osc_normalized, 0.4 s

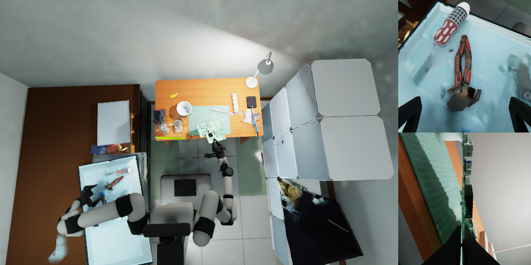R 431 -244 47, 95 32 -5, 16 -32 93, 2. L 122 502 114, 44 -58 -69, -80 -60 -1, 82. Camera 212 -131 1465, 19 -1 -98, -4 -100 0

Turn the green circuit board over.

[0.012, 0.000, 0.134, 0.407, 0.130, 0.110, 1.00, 0.000, 0.000, 0.000, 0.000, 0.000, 0.000, -0.82]
